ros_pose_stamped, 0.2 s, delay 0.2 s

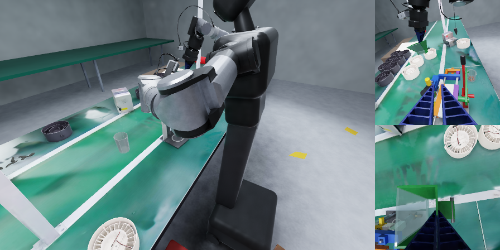R 413 -219 311, 37 10 -92, -17 -97 -18, 3. L 264 105 351, 17 -97 -19, -97 -13 -21, 13. Camera -163 769 644, 41 -72 -56, -87 -50 0
right_pose: {position: {x: 0.4132, y: -0.2191, z: 0.3106}, orientation: {x: -0.975, y: 0.101, z: -0.184, w: 0.072}}
right_gripper: {position: 0.0033}
left_pose: {position: {x: 0.2644, y: 0.1055, z: 0.3510}, orientation: {x: 0.534, y: -0.555, z: 0.529, w: 0.357}}
left_gripper: {position: 0.0134}

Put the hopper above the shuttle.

right_pose: {position: {x: 0.4007, y: -0.1815, z: 0.3448}, orientation: {x: -0.979, y: 0.011, z: -0.167, w: 0.120}}
right_gripper: {position: 0.0000}
left_pose: {position: {x: 0.2428, y: 0.1430, z: 0.3115}, orientation: {x: 0.546, y: -0.597, z: 0.461, w: 0.364}}
left_gripper: {position: 0.0123}
